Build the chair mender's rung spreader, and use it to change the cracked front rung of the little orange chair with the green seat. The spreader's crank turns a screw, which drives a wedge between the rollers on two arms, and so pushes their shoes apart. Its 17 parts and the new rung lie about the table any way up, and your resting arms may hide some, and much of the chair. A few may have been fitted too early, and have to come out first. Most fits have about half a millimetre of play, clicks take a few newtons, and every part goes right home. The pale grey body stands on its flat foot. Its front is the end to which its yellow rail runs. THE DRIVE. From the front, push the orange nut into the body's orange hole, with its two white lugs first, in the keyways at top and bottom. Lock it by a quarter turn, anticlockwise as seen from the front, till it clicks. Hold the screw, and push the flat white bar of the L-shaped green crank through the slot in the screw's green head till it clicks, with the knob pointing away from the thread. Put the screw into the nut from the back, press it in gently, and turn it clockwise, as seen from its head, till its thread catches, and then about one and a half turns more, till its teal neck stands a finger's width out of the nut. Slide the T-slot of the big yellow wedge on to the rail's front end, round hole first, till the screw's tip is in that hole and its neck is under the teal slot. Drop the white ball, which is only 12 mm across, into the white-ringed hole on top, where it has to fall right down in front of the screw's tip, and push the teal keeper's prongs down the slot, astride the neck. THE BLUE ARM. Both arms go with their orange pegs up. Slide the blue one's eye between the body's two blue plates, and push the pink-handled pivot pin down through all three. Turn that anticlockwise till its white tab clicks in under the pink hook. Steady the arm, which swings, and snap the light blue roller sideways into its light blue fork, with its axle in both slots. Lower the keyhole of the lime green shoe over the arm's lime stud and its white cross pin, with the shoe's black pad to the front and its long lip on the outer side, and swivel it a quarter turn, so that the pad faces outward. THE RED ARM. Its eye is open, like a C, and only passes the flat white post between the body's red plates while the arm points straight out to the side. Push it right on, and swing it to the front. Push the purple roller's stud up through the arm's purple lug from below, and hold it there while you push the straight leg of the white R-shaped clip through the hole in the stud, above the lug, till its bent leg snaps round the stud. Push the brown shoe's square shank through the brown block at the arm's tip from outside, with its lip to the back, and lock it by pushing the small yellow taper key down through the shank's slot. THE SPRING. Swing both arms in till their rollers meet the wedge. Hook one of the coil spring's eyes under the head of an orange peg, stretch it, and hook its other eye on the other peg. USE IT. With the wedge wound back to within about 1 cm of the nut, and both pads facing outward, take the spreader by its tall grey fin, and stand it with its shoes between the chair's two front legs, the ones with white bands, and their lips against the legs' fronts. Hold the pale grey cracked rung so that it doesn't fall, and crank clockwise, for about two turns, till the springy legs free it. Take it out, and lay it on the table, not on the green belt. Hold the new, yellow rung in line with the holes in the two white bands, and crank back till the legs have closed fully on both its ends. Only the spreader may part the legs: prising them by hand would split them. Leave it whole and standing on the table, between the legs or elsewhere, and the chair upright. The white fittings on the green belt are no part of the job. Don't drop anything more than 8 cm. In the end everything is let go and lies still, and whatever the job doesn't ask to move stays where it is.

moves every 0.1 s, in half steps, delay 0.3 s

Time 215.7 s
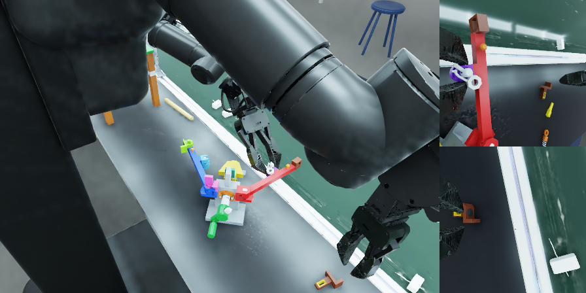C541 R569661335482598491540499408021e538546310 L538658404538569439414502450025e443576478

R501520496
R499534494
R496538499499502502500
R498528503
R499522502
R499518502
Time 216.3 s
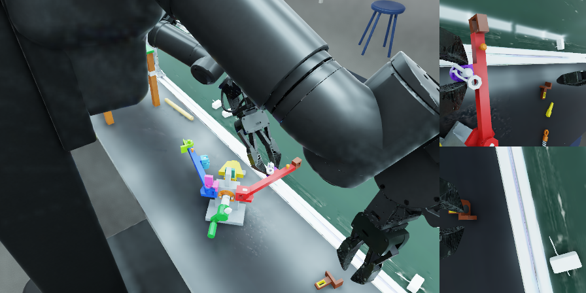C541 R569665334482598491539498408021e538548312 L538658404538569439414502450025e443576478

R496518499
R496516502
R496516499
R497516501
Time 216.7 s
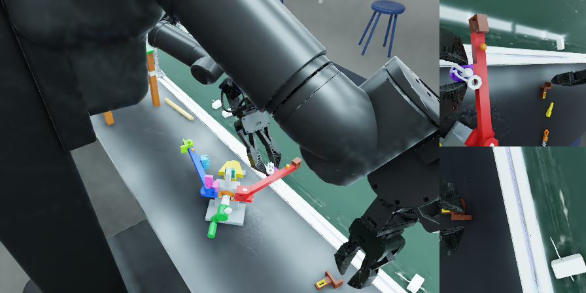C541 R569669334482598491539498408021e538550315 L538658404538569439414502450025e443576478

R497514501
R499508502
hold
R502502501499500497479
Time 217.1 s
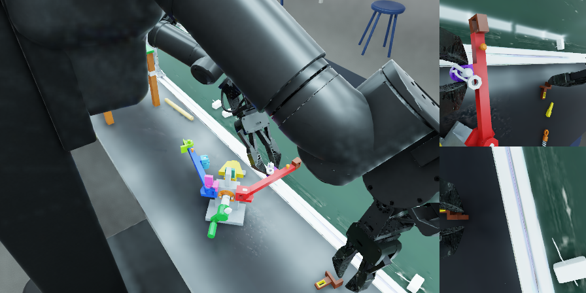C541 R568671333481598490539498408021e538551316 L538658404538569439414502450025e443576478

R499502502499500497479
R497500501500500500486
R498500499500500500494
R500500500500500500494
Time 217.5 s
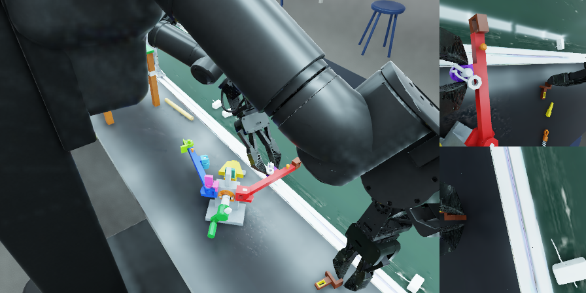C541 R568672334482598490539498408010e538552316 L538658404538569439414502450025e443576478

R500500500500500500494
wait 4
R502470511498508499494
R503440524497516498494
R511450555493536493494
R507480543494532494494
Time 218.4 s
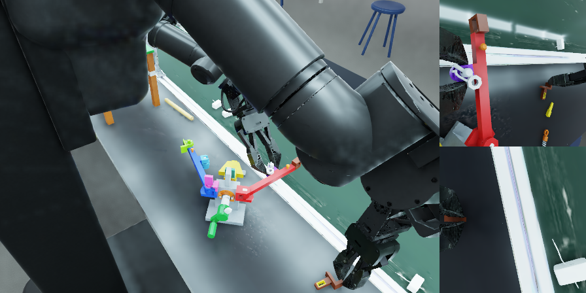C541 R568672334482598490538498407006e537552315 L538658404538569439414502450025e443576478

R495494569493542496494
R503486590490564493494
R495486621496572495494
R482482615509572501494
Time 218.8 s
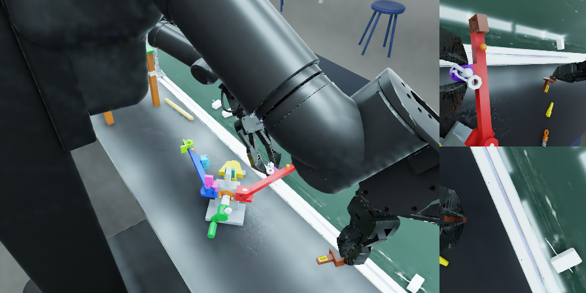C541 R569664342484598490520493402006e535552313 L538658404538569439414502450025e443576478

R471476620524570507494
R467472608531566508494
R465472608532562509494
R466476609523552515494e471526507
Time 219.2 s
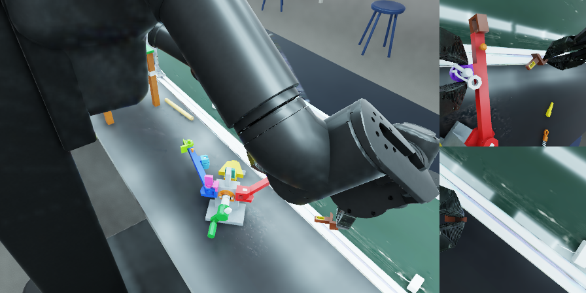C541 R570659365482598499464492407006e528559313 L538658404538569439414502450025e443576478

R470480612516542520494e493530536
R489486572508520510494
R496492531503504502494
hold
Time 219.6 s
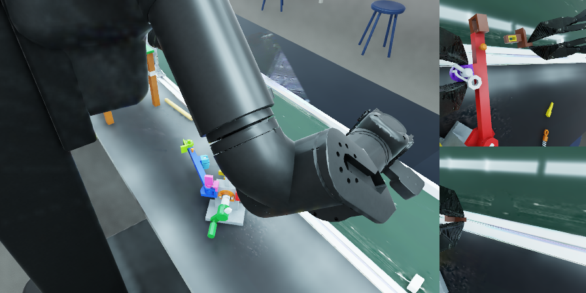C541 R565655384479595523431502428006e521564312 L538658404538569439414502450025e443576478

hold
hold
R496498507500498500494
R492496509500496500494
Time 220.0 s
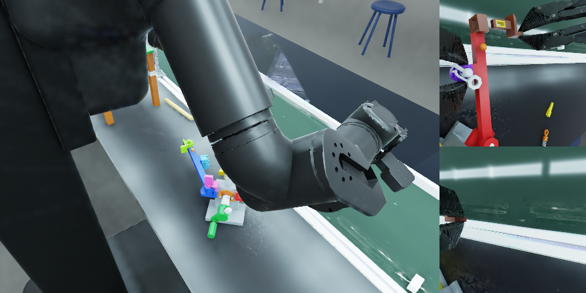C541 R564653393477593527425501434006e521567315 L538658404538569439414502450025e443576478

R488496511500494500494
R489498509498494499494
R493498507e514488497
R497498505e515488495
R505498496
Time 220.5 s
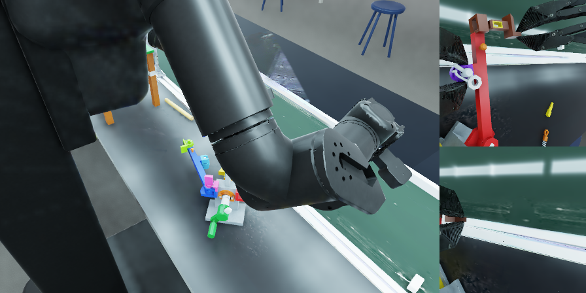C541 R562653394476594526427500432006e521567316 L538658404538569439414502450025e443576478

hold
hold
hold
R497500505
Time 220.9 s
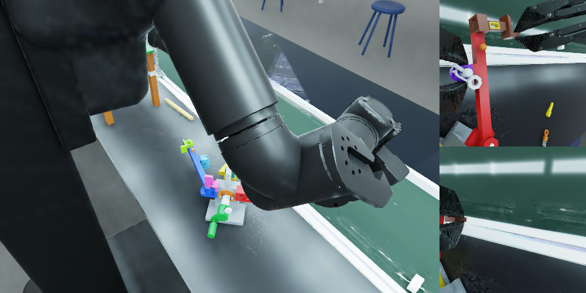C541 R561653395476594525427500431006e523566315 L538658404538569439414502450025e443576478

R493500510
R493500510
R491500511
R491500511e510492499
R491500511e513490499
R496498507
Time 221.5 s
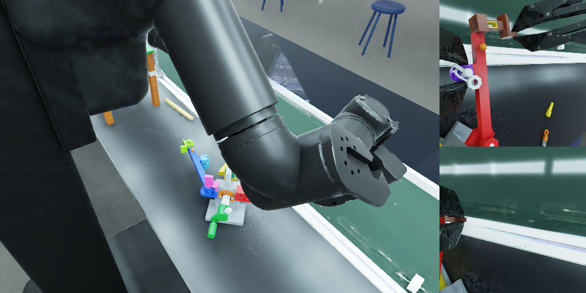C541 R560652396476594526427500431006e523566316 L538658404538569439414502450025e443576478

R493498510
R492500509
R491500511
R491500511
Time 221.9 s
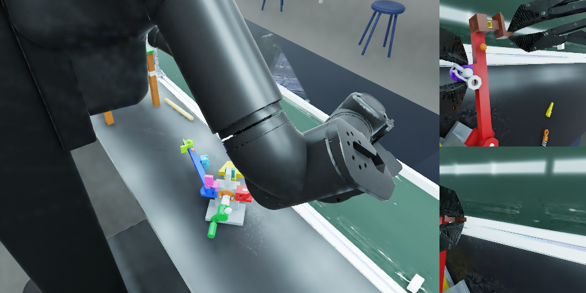C541 R559652398476594526427500431006e524565316 L538658404538569439414502450025e443576478

R491500511e509494501
R491500511e509494501
R493498507
R493498510
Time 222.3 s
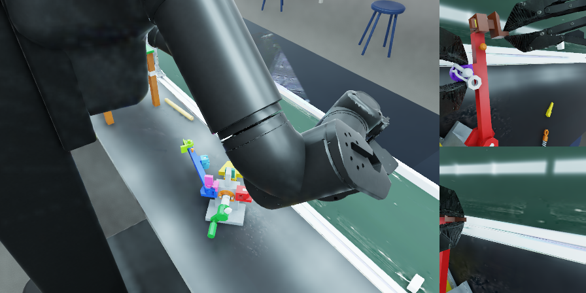C541 R557653400476594526427500431006e524565316 L538658404538569439414502450025e443576478

R491500511
R490500512
R491500511
R494498506
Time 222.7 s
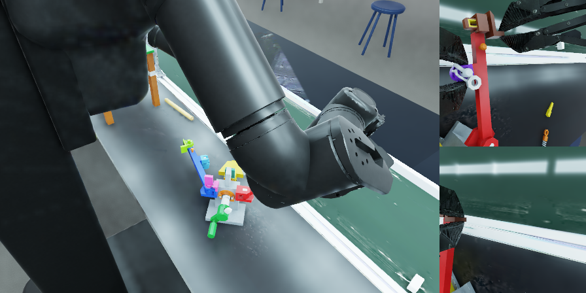C541 R556652401476594526427500431006e525565316 L538658404538569439414502450025e443576478

R495498504
R495498504
R498500503
R498500503
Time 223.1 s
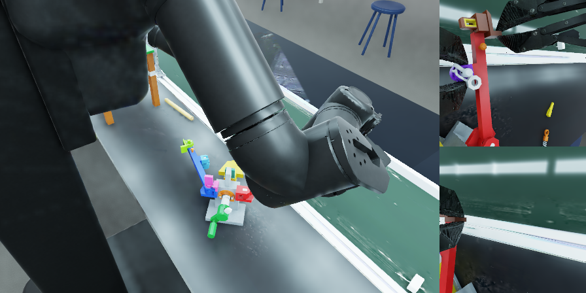C541 R555653402477594525427500432006e524565317 L537658404538570439414502450025e443576478

R496500502
R496500502
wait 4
R500502500 L500500500
R501504498 L497500501
R499504497 L498500499500500500515
R502502497 L500500500500500500515
R503502495 L501498498500500500514
R506502494 L500500500500500500507
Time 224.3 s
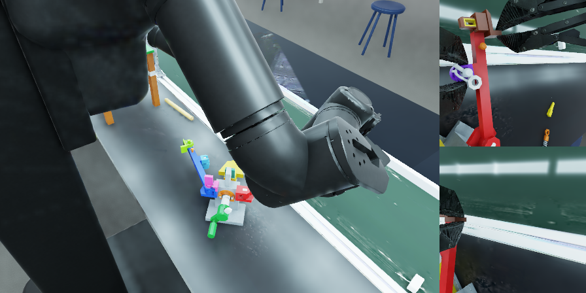C541 R554653403476594526428501431006e524566317 L537658404538570439414502450025e443576478

R507502493
R507502493
R504502493
R502500497
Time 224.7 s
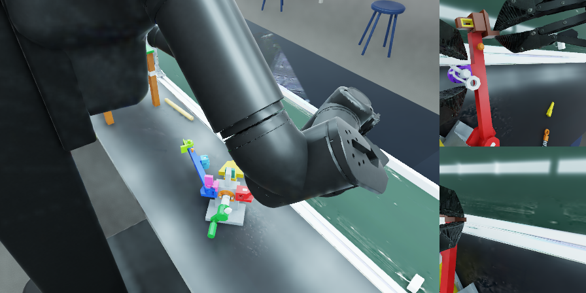C541 R554653403476593526428501431006e524566317 L537658404538570439414502450039e443576478

L490482515
L482466531
L495460544497494498489
L514462545492488495489
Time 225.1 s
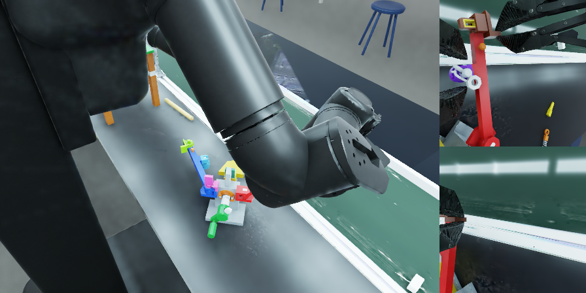C541 R554653403476594526427500431006e524566317 L537658404538570439414502450039e442575479

L528476538490484493491
Re510492499 L529490529491486496500
Re510492499 L525496521492488497500
L516498513494492498500
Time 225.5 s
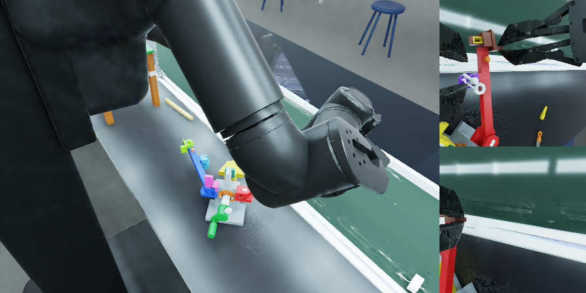C541 R554653403476594526427500431006e524565317 L537650411542566438416502445031e438574484

L513498509496494499500
L515498510496494499500
L515496510495494497500
L512500510497494498500
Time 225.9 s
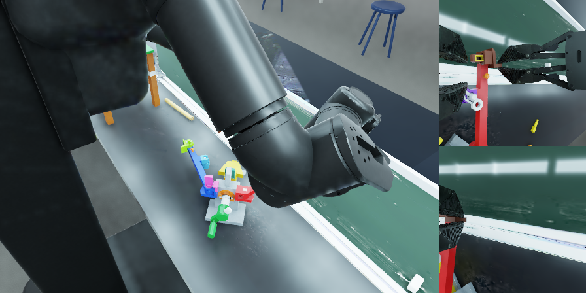C541 R555653402476594525427500431006e525565317 L541649415548562438421501439029e436574484

L511500509496494499500
L513498509496494499500
L512498508497494498500
L507500504
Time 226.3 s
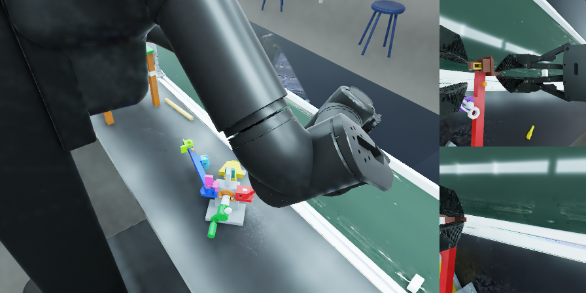C541 R554653403476594526427500431006e525565317 L544649417551560439423501436029e436575483

hold
hold
hold
hold
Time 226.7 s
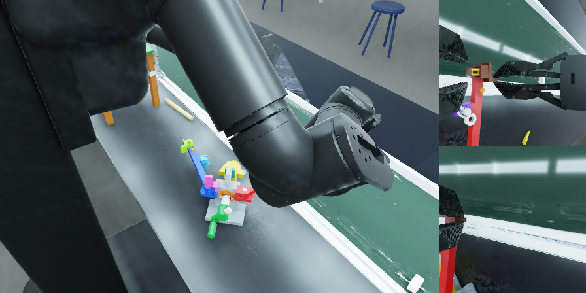C541 R554653403476594526427500431006e525565317 L546648418554558439425501434029e436575482

L507508493
L513512487
L514514485499498502500
L508512491
L507510493
L507508493
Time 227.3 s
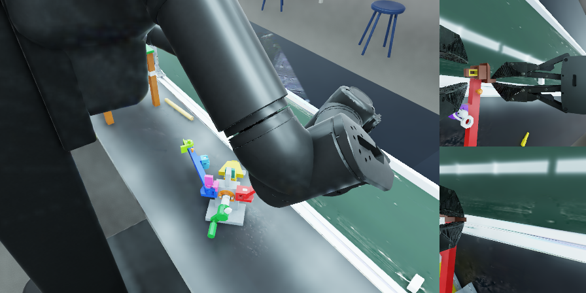C541 R554653403476594526427500431006e525565317 L548650416554558439425500434029e438576480

L507510490
L508510491
L507508493
L505504496
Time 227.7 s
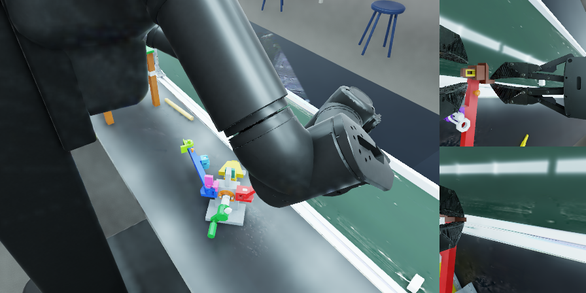C541 R555653403476594526427500431006e525565317 L549652415554558439426499433029e440577478

hold
L501502503503500499471
L501500503503500499471
L500500500500502500479
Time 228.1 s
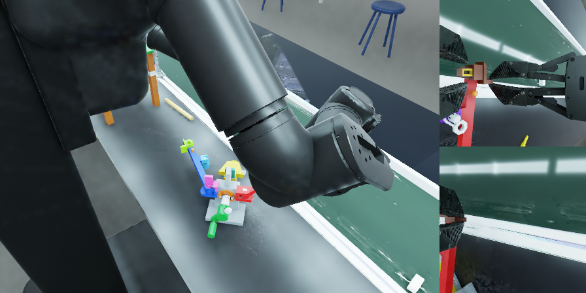C541 R555653403476594526427500431006e525565317 L550653413554558439426499433029e441577477

L500500500500502500487
L500500500500500500487
L500500500500500500487
hold
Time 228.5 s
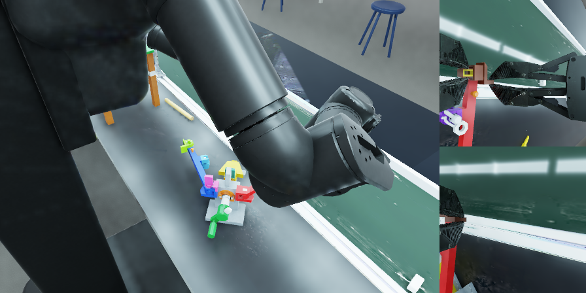C541 R554653403476594526427500431006e525565317 L551653413554558439426499433014e441577477

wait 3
R500502500499500502517
R500502500499500502517
R502500501500500500514
R501498503500500500506
hold
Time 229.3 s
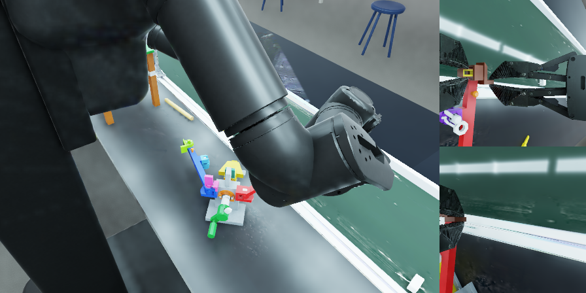C541 R554653402476594525427500431012e525565317 L551653413554558439425499433014e441577477

hold
hold
hold
R508472488
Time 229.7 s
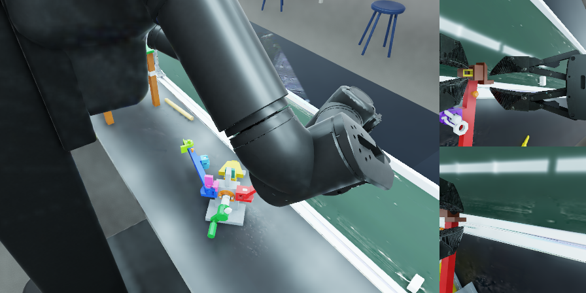C541 R554653403476594525427500431022e526564316 L551653413554558439425499433014e441577477

R516444479501498498500
R524446453502472489508
R521464428502446482508
R522482409501434477506
R522492404502430475500
R519496402499428476500
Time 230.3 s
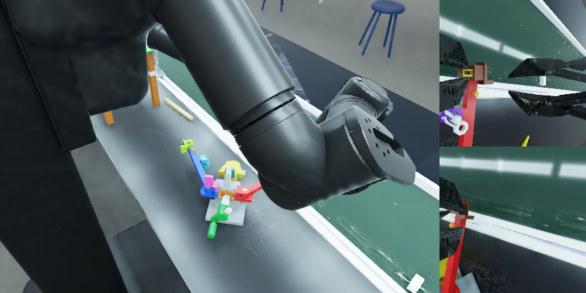C541 R556644397476594524438504421025e528558311 L550653413554558439425499433014e441577477

R520496403499428476500
R516496410498428474500
R513496411496428473500
R505496420492428473500
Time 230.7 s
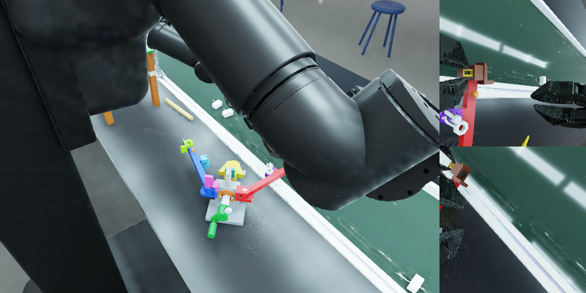C541 R559642380483597515488513402029e532546303 L550653413554558439425499433014e441577477

R501500419487428472500
R491504427484428473500
R488506427483430472500
R480508432480430472500
